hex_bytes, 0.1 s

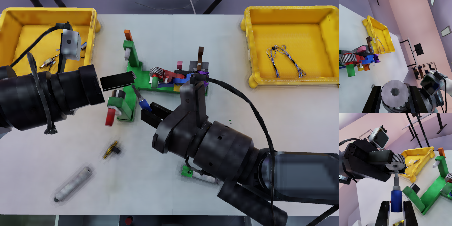R -42 360 112, -84 19 52, 53 53 66, 16. L -82 329 168, 91 21 35, 33 -89 -32, 36. Camera 602, 0 96 29, 100 0 0

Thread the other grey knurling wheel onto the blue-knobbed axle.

800800800800800800FFF7F77FF808800800800459
